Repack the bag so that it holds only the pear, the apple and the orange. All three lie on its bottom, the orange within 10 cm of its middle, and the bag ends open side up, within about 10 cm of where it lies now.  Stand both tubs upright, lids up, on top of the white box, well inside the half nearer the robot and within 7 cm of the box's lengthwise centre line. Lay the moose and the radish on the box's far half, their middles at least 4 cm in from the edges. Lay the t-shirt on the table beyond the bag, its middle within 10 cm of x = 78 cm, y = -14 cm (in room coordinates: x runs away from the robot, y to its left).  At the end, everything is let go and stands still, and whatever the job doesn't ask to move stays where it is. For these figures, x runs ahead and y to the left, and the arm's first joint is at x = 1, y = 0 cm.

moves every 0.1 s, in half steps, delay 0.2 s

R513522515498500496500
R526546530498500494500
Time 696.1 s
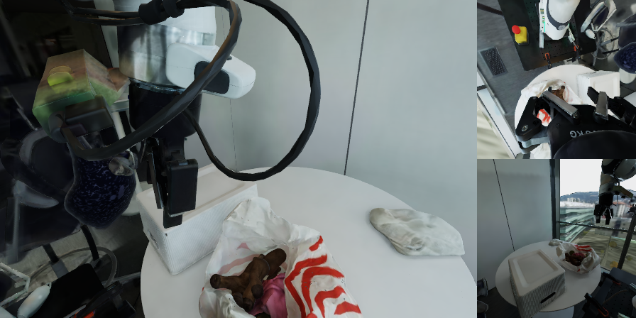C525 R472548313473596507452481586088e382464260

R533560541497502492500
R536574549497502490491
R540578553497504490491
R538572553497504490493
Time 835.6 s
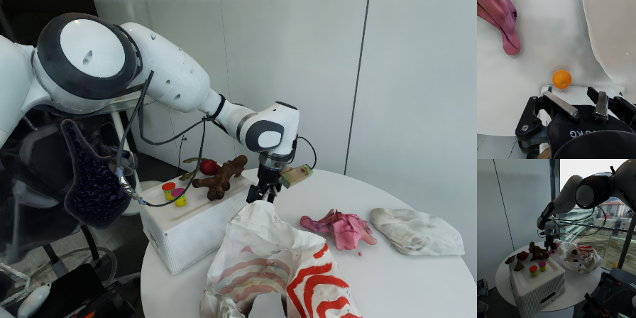C525 R512625403477597497433482428087e442504341

R497566514506500500500
R497562514506500500500
R499556516506500500500
R501552516508500501500
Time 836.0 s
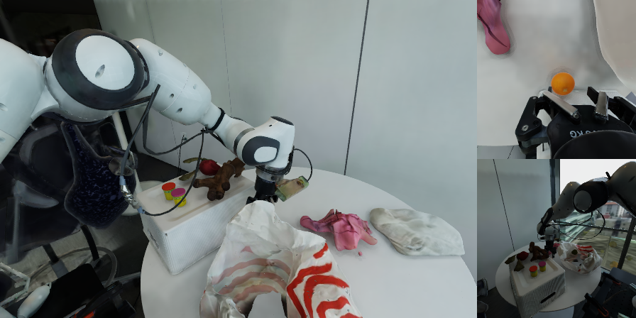C525 R510634403477597497433482428087e442507343

R503546516508500501500
R505542514508500501500
R505534514506502500500
R505532514506502500500
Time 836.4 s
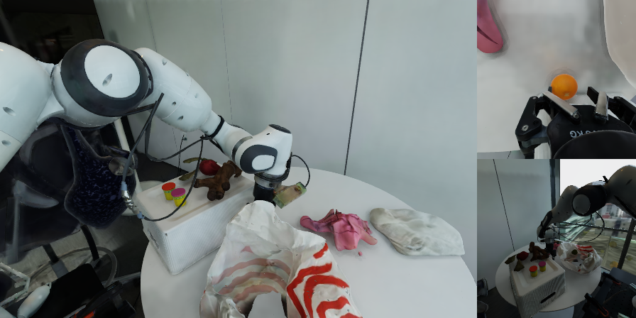C525 R508640403477597497433482428087e443510345

R505532514508502501500
R505532514508502501500
R505534514508502503500
R507528513506502502500
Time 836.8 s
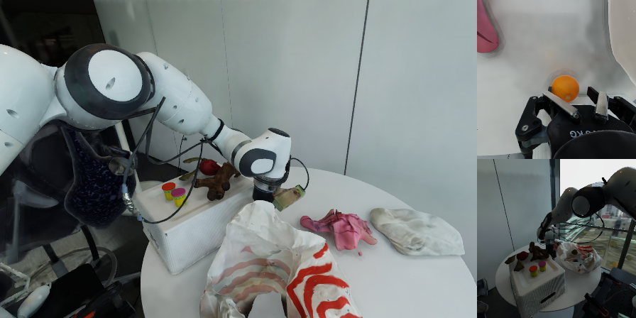C525 R508642403478597497433482428087e443511345

R509524513506500502500
R511520515508500501500
R511516517508500501500
R511516517508502501500
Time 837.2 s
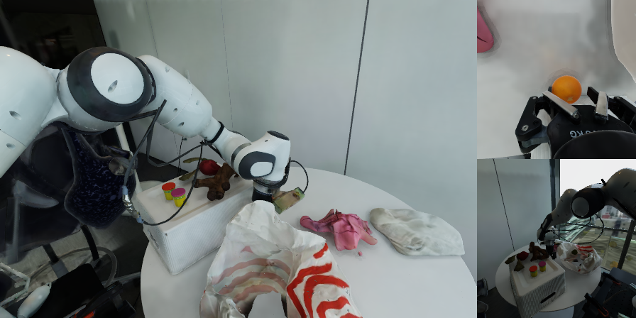C525 R507644403477597496433482428087e443512345

R511516515508502501500
R509516513506502500460
R509512511504500502460
R507506509502500502460
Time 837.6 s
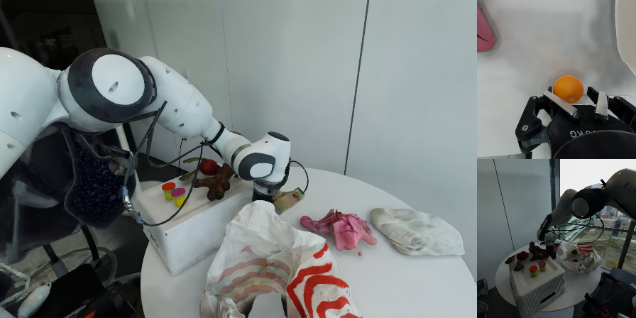C525 R507645404477597498433483428086e443513345

R506502506502500500460
R500504502500500500460
R496504500500500502460
R496504500498500502460
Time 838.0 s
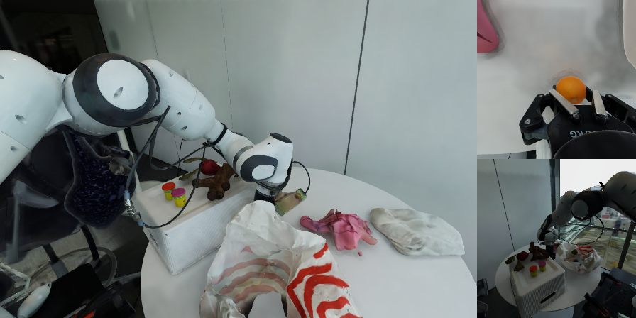C525 R509646405477597500433485428068e444514345

R496502500
R496502498
R496502498
R496502498
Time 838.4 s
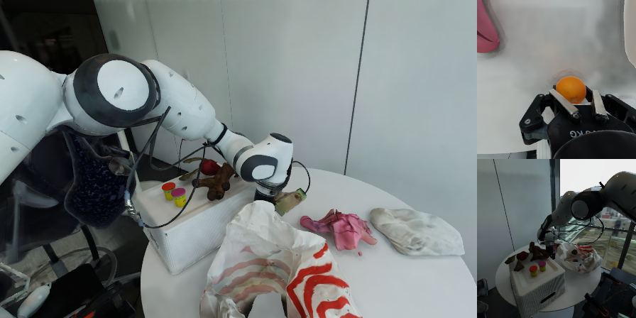C525 R509646405477597500433485428068e444514345

R496502498
R496502496
R496502496
R496502496
R496502496
R496502496
R496502496
R496502496
R506458496
R516414495
R527370494
R533336489
R523362484
R520360479
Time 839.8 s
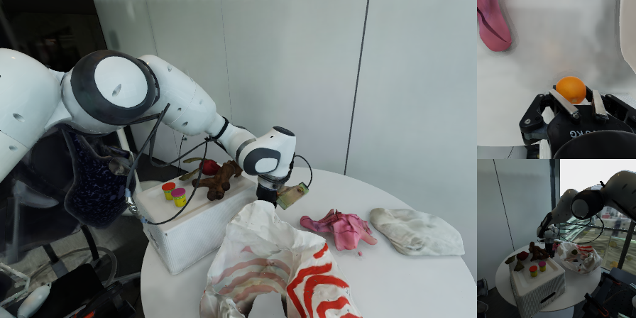C525 R512638407477597502433485427068e444512344

R518362475492502499490
R520350474492502499490
R524336474492504499490
R522334454492506499490
